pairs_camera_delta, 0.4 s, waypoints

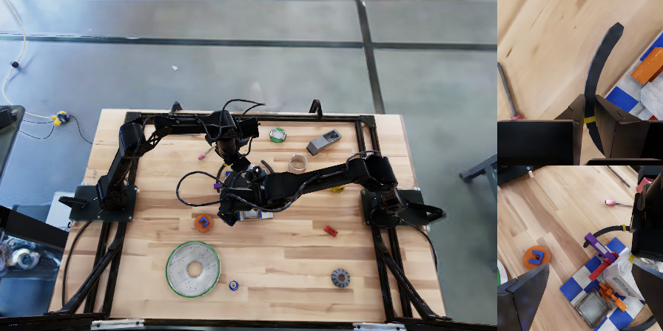R -47 83 900, -48 -3 88, 60 -75 30, 79. L -74 -18 1085, -1 41 91, 65 70 -31, 9. Camera 1024, 1 -42 -91

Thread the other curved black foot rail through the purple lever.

R: position x=+0 y=+0 z=+0 grip=+1 | L: position x=-6 y=+5 z=-3 rotation rx=+0.1 ry=-2.0 rz=-4.1 grip=-9
